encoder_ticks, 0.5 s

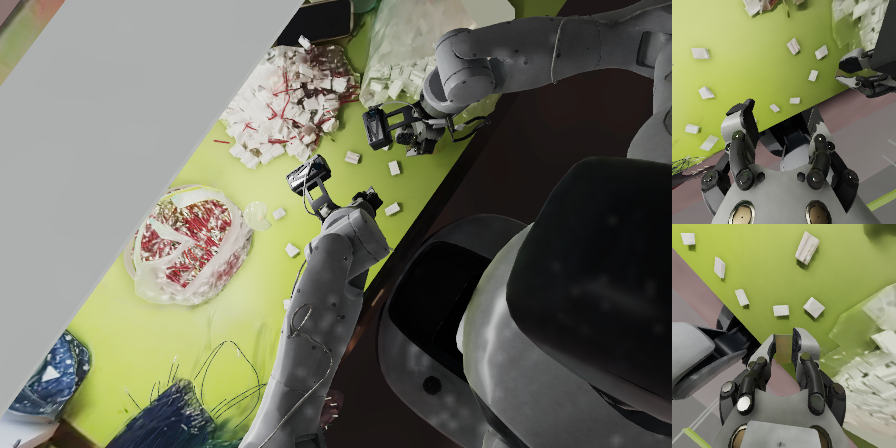R joints -66 -33 48 -112 -22 -3 68, 300 -170 59, 1 43 -90, 66 -68 -32, 22. L joints 27 -61 -14 -111 12 51 -62, 329 -12 143, 14 -33 -93, -39 -88 26, 69. Camera 296 98 1210, 4 -6 -100, -84 -54 0
1300,1670,2599,772,1802,2011,2820,22,2357,1357,1893,782,2185,2627,1339,69

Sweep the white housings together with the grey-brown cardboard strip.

1254,1649,2652,797,1945,2121,2730,9,2459,1365,1834,773,2159,2616,1433,46
